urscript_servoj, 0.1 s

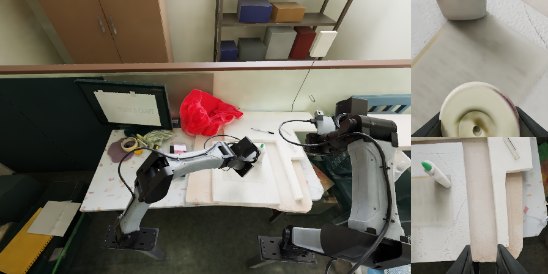R joints -12 76 97 -85 -6 -11, 270 -348 319, 46 1 -89, 1 -100 -1, 21. L joints -58 123 103 -36 -4 -7, 299 -151 123, 35 -44 -83, -77 -64 1, 49. Camera -122 6 814, 65 3 -76, 6 -100 1
servoj([-0.2105, 1.3291, 1.7005, -1.4766, -0.1088, -0.1862]) # right
rq_move(200) # right
servoj([-1.0202, 2.1553, 1.7998, -0.6299, -0.0617, -0.1212]) # left
rq_move(128) # left

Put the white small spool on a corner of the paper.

rq_move(199) # right
servoj([-1.0967, 2.3826, 2.1538, -0.7501, -0.1148, -0.1580]) # left
rq_move(141) # left
